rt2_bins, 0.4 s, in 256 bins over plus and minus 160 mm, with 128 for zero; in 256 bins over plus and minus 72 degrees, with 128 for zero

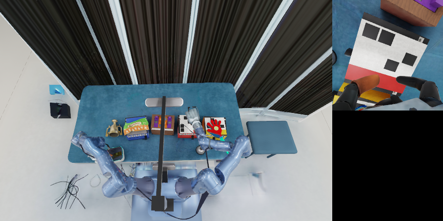R 457 -183 186, 8 3 -100, 94 34 8, 25, tips 3 102 110, -8 124 134, -13 79 74, -29 84 66, -47 88 59. L 213 384 78, 64 -37 -68, -76 -17 -63, 34, tips -1 100 116, 14 132 135, 23 76 91, 36 81 75, 55 88 71. Camera -86 -26 1383, 46 1 -89, -1 -100 -2

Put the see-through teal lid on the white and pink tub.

0 128 128 128 128 128 128 179 128 128 128 128 128 128 128 128 128 128 128 128 128 128 128 114 125 126 127 128 127 153 128 128 128 128 128 128 128 128 128 128 128 128 128 128 128
